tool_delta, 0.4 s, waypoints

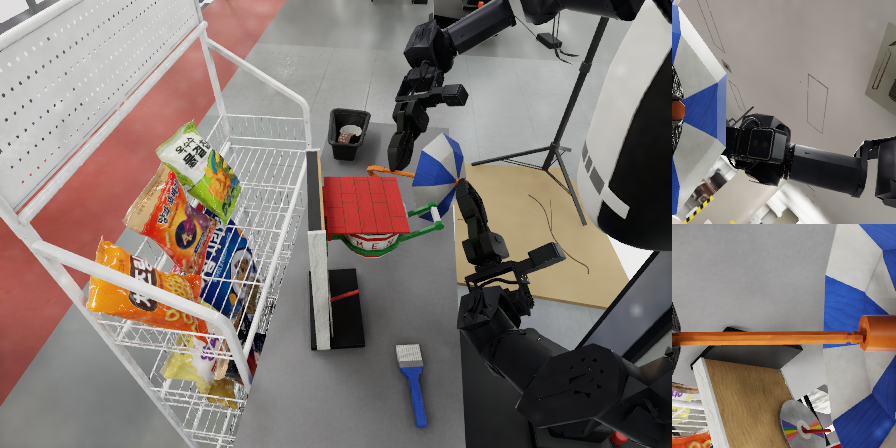R 134 616 787, -32 45 -83, -57 -79 -21, 8. L 259 564 662, -18 -38 91, 66 64 40, 15. Camera 763, -1 71 70, 100 1 0

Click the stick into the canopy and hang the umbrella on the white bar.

R514499503500502500492 L499500500500500500485
